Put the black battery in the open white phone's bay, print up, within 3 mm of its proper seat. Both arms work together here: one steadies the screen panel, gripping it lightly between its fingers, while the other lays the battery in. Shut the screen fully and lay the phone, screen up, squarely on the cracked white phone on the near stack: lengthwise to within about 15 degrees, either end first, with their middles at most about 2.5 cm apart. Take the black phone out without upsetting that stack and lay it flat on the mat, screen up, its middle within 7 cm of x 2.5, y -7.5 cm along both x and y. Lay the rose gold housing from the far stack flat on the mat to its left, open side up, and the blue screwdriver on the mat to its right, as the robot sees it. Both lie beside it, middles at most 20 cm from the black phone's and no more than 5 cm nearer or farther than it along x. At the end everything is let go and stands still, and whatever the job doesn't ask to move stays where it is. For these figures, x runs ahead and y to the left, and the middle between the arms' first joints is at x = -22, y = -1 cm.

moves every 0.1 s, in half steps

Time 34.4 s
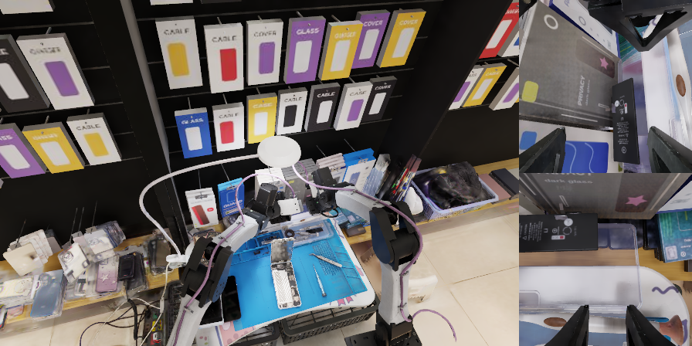C548 R549735413486589543595501530023 L523725411558552563527560425055

L515528496497510504500
L511524494498508502500
L509518495498506502500
L507516495498506502500
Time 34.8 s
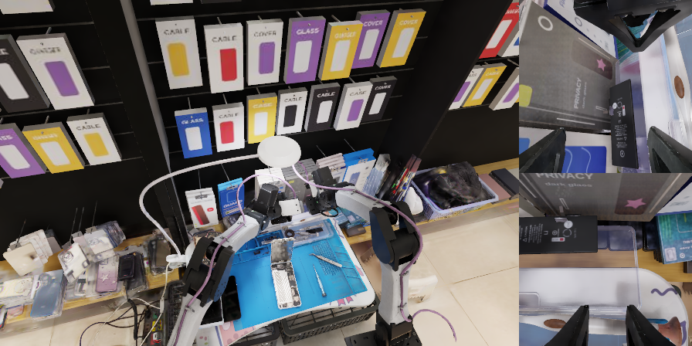C548 R549735413486589543595500530023 L523726411559552562526561425055

L507516495498506502500
L507518495498506502500
L505518495496504501500
L503514494
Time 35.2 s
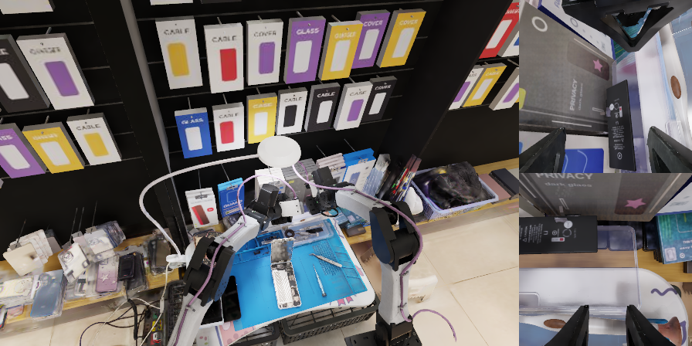C548 R549735413486589543595500530023 L524727411560553560524560424055

L503508496
hold
hold
hold
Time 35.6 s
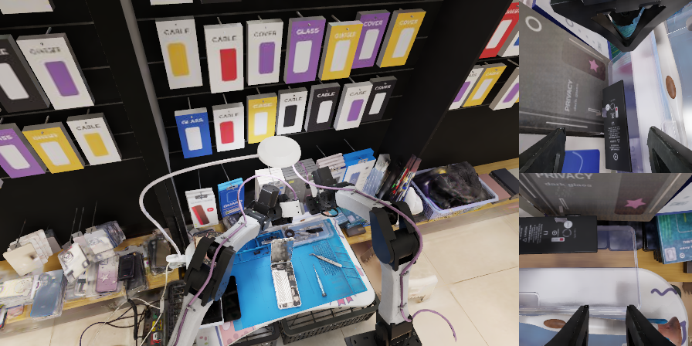C548 R549735413486589543595500530023 L524728410560553560523560423055

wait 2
R510514516492500499500 L497510508502500500500
R521528532483500495500 L496520514506500501500
R528540541477498494500 L493530519508500501500
R530544529473498494500 L493530519508500501500
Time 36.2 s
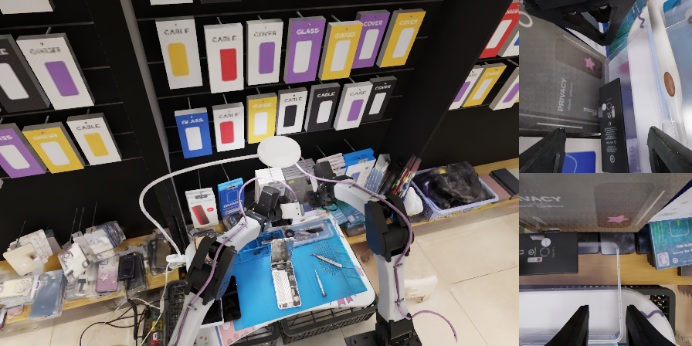C548 R553738422489591539596499528023 L525732411560554559522560423055

R519536505474496496500 L493518517508500501500
R506532491480494497500 L493512521510500500500
R499528484486494500500 L490508527512498500500
R494522485490494500500 L490506527512498498500
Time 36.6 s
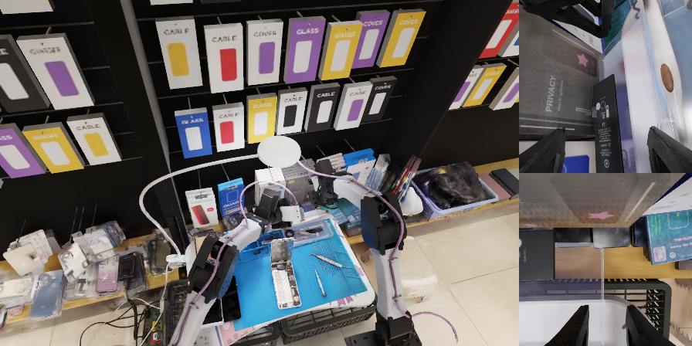C548 R556743423491594532596499528023 L525735412560554559521562424055

R494522489492496501500 L488502522508498499500
R491520491494496501500 L489494518508498499500
R491518493 L490488515507496497500
R491518494 L490486513507496497500
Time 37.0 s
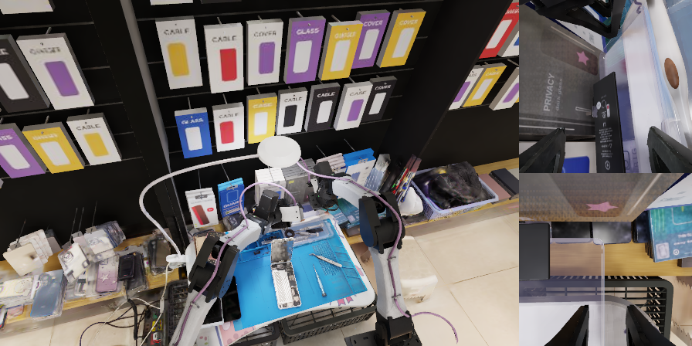C548 R556746423492595530596499529023 L525737413560552560520563425055

R490520496 L490488513506496499500
R490522496 L488490510
R491518494 L489494508
R491514493 L491496507
